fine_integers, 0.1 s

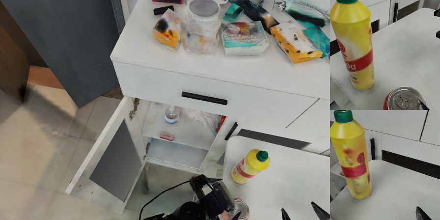R 264 -344 179, 89 33 -32, 34 -94 -2, 84. L 272 -164 160, 55 -75 -35, -81 -59 -1, 87. Camera 153 -10 788, 50 9 -86, 17 -99 0
26378,-34401,17884,-23522,-4035,-16885,8438,27172,-16421,15976,19851,-10218,13866,8712

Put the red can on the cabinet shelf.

26369,-34393,17856,-23536,-4020,-16878,8443,24982,-15631,15051,20217,-10495,13286,8742
